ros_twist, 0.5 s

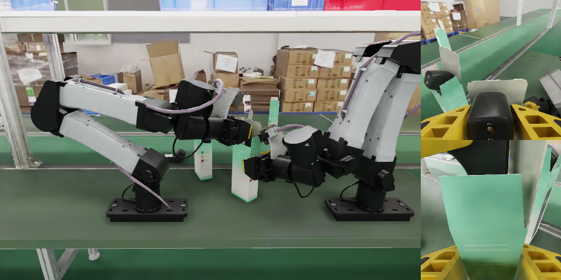R 70 12 119, 76 63 -17, 64 -77 1, 39. L 82 43 209, 62 -76 -20, -78 -63 -2, 34. Camera -581 126 420, 94 0 -35, 0 -100 0

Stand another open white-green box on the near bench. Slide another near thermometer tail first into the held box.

right_twist: {linear: {x: 0.000, y: 0.000, z: 0.000}, angular: {x: 0.00, y: 0.00, z: 0.00}}
right_gripper: {position: 0.038}
left_twist: {linear: {x: 0.001, y: 0.002, z: 0.001}, angular: {x: -0.01, y: 0.00, z: 0.00}}
left_gripper: {position: 0.049}
